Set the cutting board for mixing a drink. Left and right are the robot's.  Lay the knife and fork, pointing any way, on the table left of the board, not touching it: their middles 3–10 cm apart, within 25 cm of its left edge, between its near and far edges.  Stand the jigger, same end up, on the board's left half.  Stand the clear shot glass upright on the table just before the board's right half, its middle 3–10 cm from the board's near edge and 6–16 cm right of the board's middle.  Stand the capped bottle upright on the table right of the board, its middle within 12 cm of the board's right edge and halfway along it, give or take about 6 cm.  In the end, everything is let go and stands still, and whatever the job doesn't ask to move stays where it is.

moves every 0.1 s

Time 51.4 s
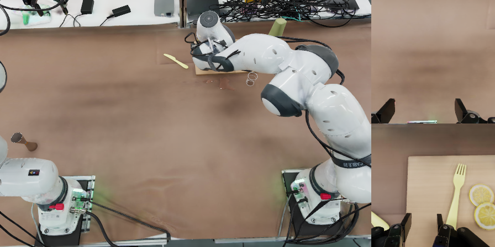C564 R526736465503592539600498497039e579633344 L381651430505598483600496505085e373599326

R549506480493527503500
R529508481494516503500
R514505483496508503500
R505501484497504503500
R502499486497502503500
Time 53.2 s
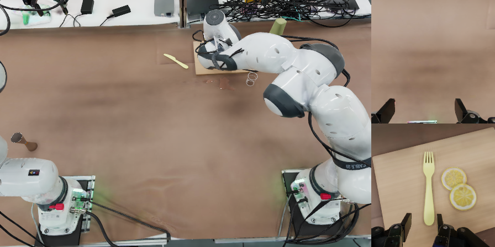C564 R536738461508594534597500477039e579630342 L381651430505598483600496505085e373599326

hold
hold
hold
R503514504
R506528508
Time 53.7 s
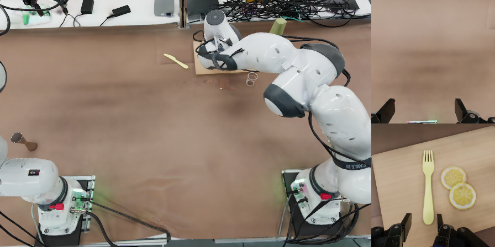C564 R537739460508594533597499477039e579630342 L381651430505598483600496505085e373599326

R507536512
R505540516
R500534517502498501500
R496526517503498502500
R492518515503498502500
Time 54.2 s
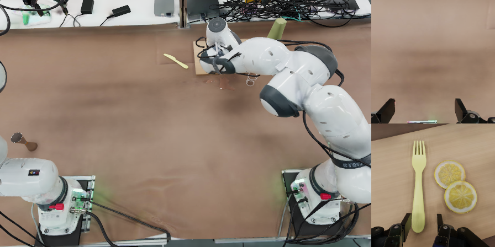C564 R540749461510594532597498477039e578635344 L381651430505598483600496505085e373599326

R491513514502498502500
R491512513502498502500
R492512513502499502500
R493513513
R493514513502499502500
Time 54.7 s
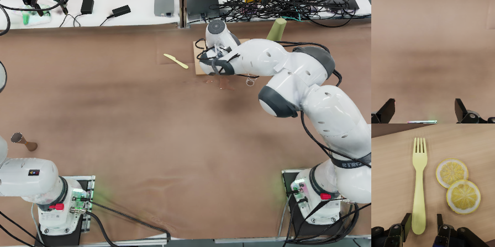C564 R540751461510594532597498477039e578636345 L381651430505598483600496505085e373599326

R493512513502499502500
R493510513502499502500
R493509513502499502500
R493508513502499502500
R493508512502499502500
R493508512502499502500
R493508512502499502500
R493508512502499502500
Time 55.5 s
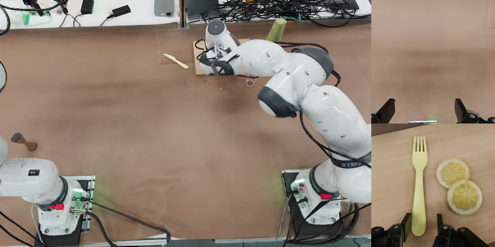C564 R540752462510594532597498478039e577637345 L381651430505598483600496505085e373599326

R493507512502499502500
R495507511
R497505508
R497503505
R497502503
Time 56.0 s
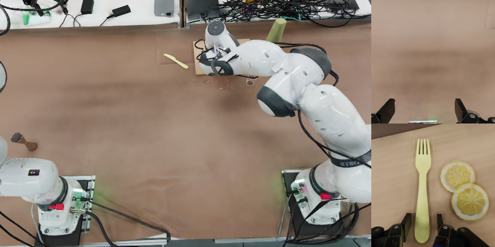C564 R539754464508594533598499478039e578639347 L381651430505598483600496505085e373599326

R497502503
R498502503
R498502503
R499502502
R499502502
R499502502
R499502502
R499502502
R499502502
R499502502
R499502501
R499502501
R500502500
hold
R500502500
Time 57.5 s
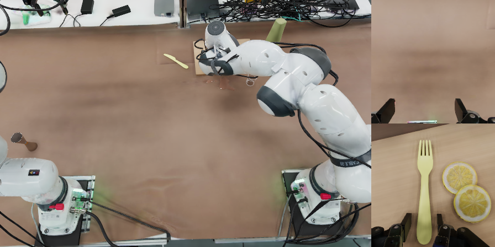C564 R538753465508594533598500478039e578639347 L381651430505598483600496505085e373599326

R500503500500499500461
R500503500500499500461
R500504499500500500464
R500502497500500500480
R500502497500500500480
R500502497500500500480
R501501497
R501501497
R497488496499496500490
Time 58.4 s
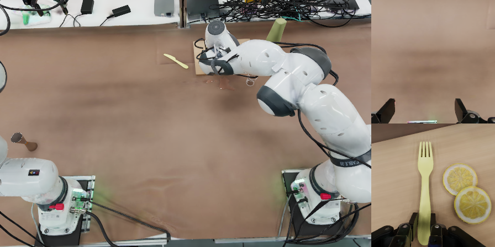C564 R538753465507594534598500479021e578639347 L381651430505598483600496505085e373599326

R493476495499492500490
R469466490499478500490
R447458484499466500490
R428463478499455500490
R421471476500449500490
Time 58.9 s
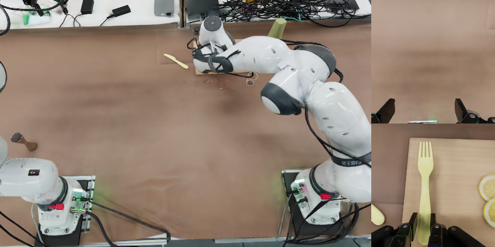C564 R524745462496594533600501508021e579635346 L381651430505598483600496505085e373599326

R420484478501447499490
R422494482502447498490
R432504487502455498490
R440512492502464497490
R456521496501477497490
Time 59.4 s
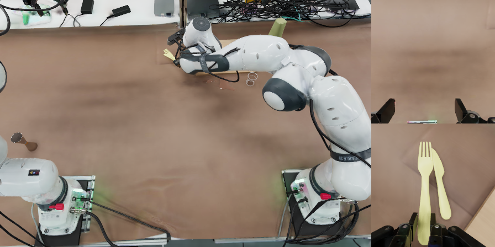C564 R492743451474594524573503568021e581640351 L381651430505598483600496505085e373599326

R467525499501487496490
R481525501501494496490
R490522502501497496490
R496517502501498496490
R499512501501498497490
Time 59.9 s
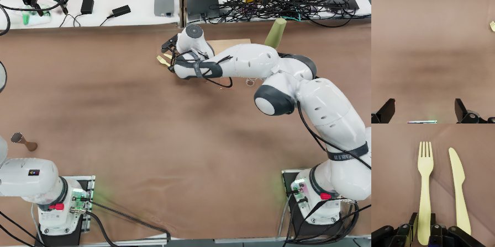C564 R485753450473594522568503573021e578651353 L381651430505598483600496505085e373599326

R500508501501498497490
R500506501501498497490
R500503501501498497490
R500501501501498497490
R501500501501499497490
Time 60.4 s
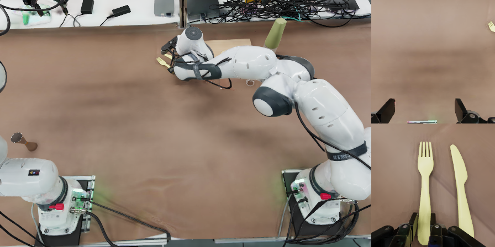C564 R485755450473594522568502573021e577653353 L381651430505598483600496505085e373599326

R501499500501499497490
R502499500501499497490
R502499500501499497490
R502499500501499497490
R502499500501499497490
R502499500501499497490
hold
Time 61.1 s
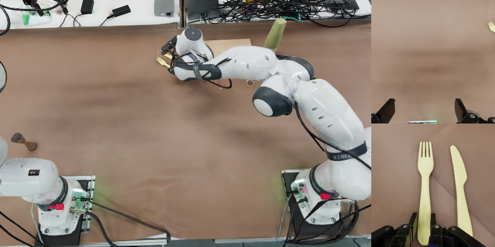C564 R485755451474594523567501574021e577653353 L381651430505598483600496505085e373599326

hold
hold
hold
hold
hold
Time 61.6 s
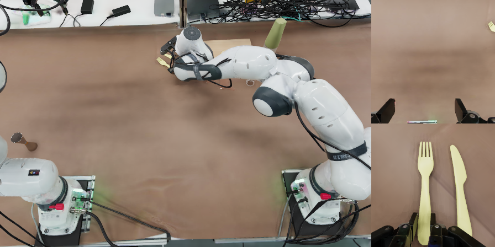C564 R485755450475594523567500574021e577653353 L381651430505598483600496505085e373599326

hold
hold
R500500500500500500540 L493507491499499500491
R500499500500500500540 L487513483499498500491
R502489499500500500540 L473526465497496500492
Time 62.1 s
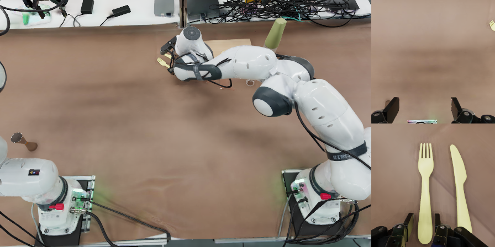C564 R485755450475594523567500574040e577652353 L379653429505598482600497506076e373599325

R505478498500500500537 L462537449496494500500
R520462494499503499524 L453544434495492500500
R536448490497505498511 L450548425495491500500
R557442484496507497500 L451549421494490499500
R572440479495508495500 L453550420494489499500
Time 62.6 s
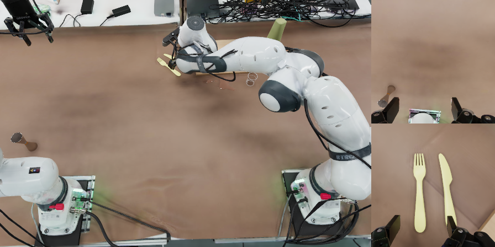C564 R491741452476594524571500571070e581642352 L362669409507596473598498519076e370593311

R582443473494510495500 L454551422494489498500
R585447469493511495500 L455552424494489498500
R586451467493511495500 L455552426494489498500
R586454467494512496500 L455552427494489499500
R585456468494512496500 L455551428494490499500
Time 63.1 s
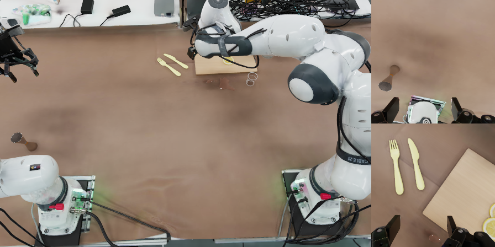C564 R515723449484597520579500562070e592620345 L346686385515592464594498535076e368590300

R584457468494512497500 L455551429495490499500
R583457469494511498500 L455551430495491499500
R582457469494511498500 L455551431495491499500
R577459470495510499500 L459550434496492499500
R572462471496509499500 L461550439497494499500
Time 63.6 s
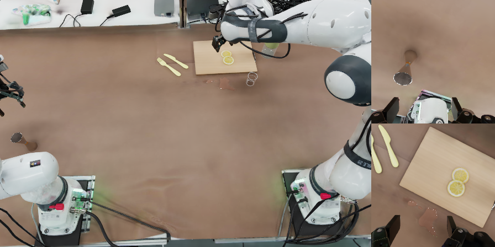C564 R547704443491598515587500549070e608604334 L327707357524588458587500550076e365590297

R559470474497506500500 L471544453498496499500
R547477477497505501500 L479539465498498499500
R529488481498503501500 L488526480
R517496486 L493516490
R508501489 L495509496
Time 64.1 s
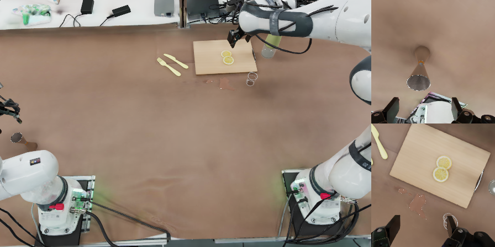C564 R560697440493599514590501545070e616598328 L322717347528586458584499555076e362590297

R506503491 L496506497500503501500
R505502492 L496504497500503501500
R505501492 L496504497500503501500
R504500493 L496504497500503501500
R504500493 L496504497
R504500493 L496504497
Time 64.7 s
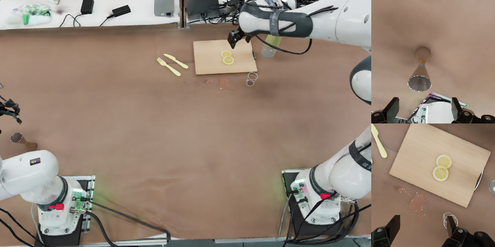C564 R560697439493599513590500545070e616598327 L322718347528586458584500554076e362591298

R504500493 L498504498
R504500493 L499504498
R504500493 L500503498
R503499494 L500502499
R502498496 L500502499
